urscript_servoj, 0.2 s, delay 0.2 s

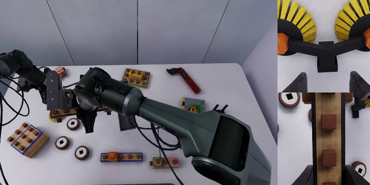R joints 61 118 -107 -5 59 -41, 269 135 217, 28 35 -89, 93 15 35, 31. L joints 10 119 -86 -16 59 -87, 419 306 76, 7 -24 -97, 98 22 2, 46. Camera 2 -33 704, 55 -1 -83, -2 -100 0
servoj([1.0573, 2.0564, -1.8760, -0.0828, 1.0273, -0.7082]) # right
rq_move(176) # right
servoj([0.1689, 2.0730, -1.5030, -0.2830, 1.0228, -1.5113]) # left
rq_move(138) # left

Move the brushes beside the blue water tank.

servoj([1.0602, 2.0281, -1.8958, -0.0986, 1.0363, -0.6984]) # right
rq_move(254) # right
servoj([0.1704, 2.0878, -1.5138, -0.2882, 1.0309, -1.5189]) # left
